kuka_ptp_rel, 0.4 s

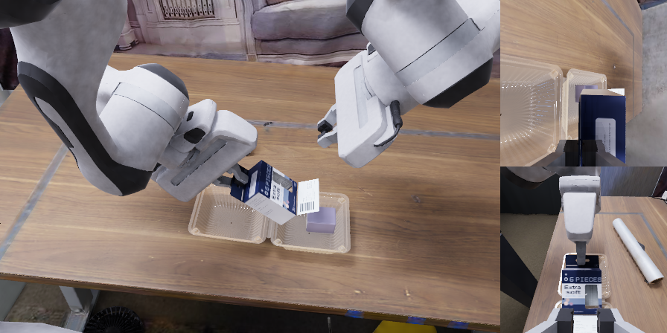R joints 9 -3 5 -140 57 132 -73, 454 -52 249, 0 65 -76, 100 0 1, 17. L joints 4 13 -12 -140 -74 131 100, 446 84 134, 1 -77 -64, 0 -64 77, 2. Camera -114 9 717, 71 7 -70, 10 -99 1

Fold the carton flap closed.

R: PTP_REL {A1 0.08, A2 -0.02, A3 0.06, A4 0.00, A5 -0.15, A6 0.18, A7 0.22}
R: GRIP(19.5)
L: PTP_REL {A1 5.51, A2 0.58, A3 1.69, A4 0.63, A5 -1.71, A6 -13.22, A7 4.98}
L: GRIP(0.0)
